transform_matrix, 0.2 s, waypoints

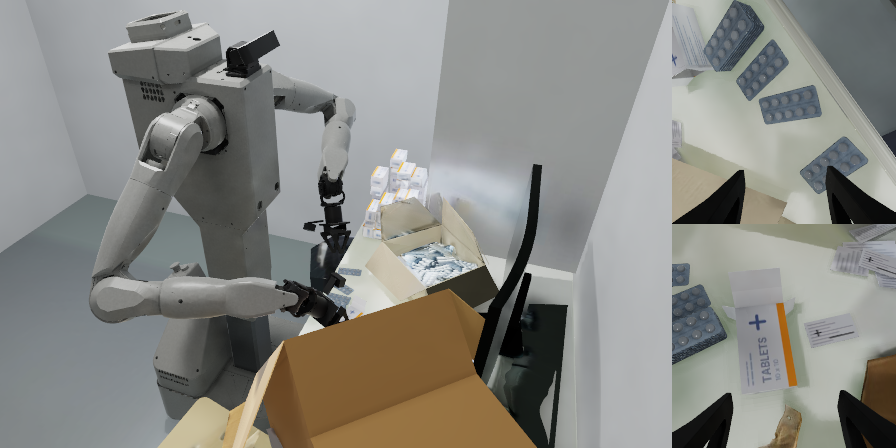R 453 -222 100, 36 59 -72, 87 -48 4, 65. L 353 49 112, 28 -43 -86, -67 55 -50, 49. Camera 818 -1210 1134, -29 77 -56, 94 35 0
right matrix: 0.326 0.874 0.359 0.453 0.643 -0.484 0.594 -0.222 0.693 0.037 -0.720 0.100; gripper: 0.065
left matrix: -0.687 -0.671 0.279 0.353 -0.713 0.550 -0.435 0.049 0.138 -0.498 -0.856 0.112; gripper: 0.049

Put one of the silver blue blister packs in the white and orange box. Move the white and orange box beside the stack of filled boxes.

right matrix: 0.309 0.894 0.323 0.456 0.668 -0.446 0.596 -0.225 0.677 0.032 -0.735 0.097; gripper: 0.067
left matrix: -0.912 -0.362 0.194 0.368 -0.392 0.909 -0.143 0.076 -0.124 -0.206 -0.971 0.075; gripper: 0.051
